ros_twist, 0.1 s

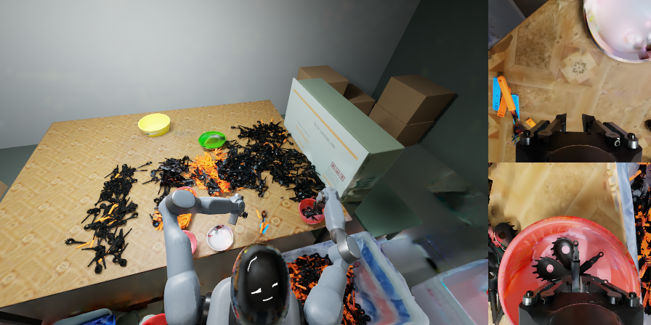R 670 -428 58, 18 3 -98, -97 -16 -18, 12. L 575 60 100, 32 -14 -94, 30 95 -4, 23. Camera -109 45 1310, 70 2 -71, 7 -100 3

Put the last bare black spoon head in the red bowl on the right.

right_twist: {linear: {x: 0.000, y: 0.000, z: 0.000}, angular: {x: 0.00, y: 0.00, z: 0.00}}
right_gripper: {position: 0.000}
left_twist: {linear: {x: 0.076, y: -0.038, z: -0.024}, angular: {x: -0.01, y: -0.03, z: 0.69}}
left_gripper: {position: 0.024}
